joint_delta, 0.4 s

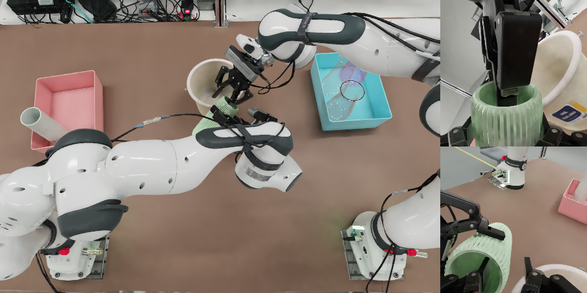R joints 4 27 37 -105 44 122 -122, 409 4 249, -44 64 -62, 76 64 12, 44. L joints -78 44 0 -84 63 82 -79, 378 4 230, 78 56 -29, 16 -62 -77, 73. Camera -62 -14 1057, 35 2 -94, 0 -100 -2

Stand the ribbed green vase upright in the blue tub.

R500495500493501506495499 L502498499499496500500459
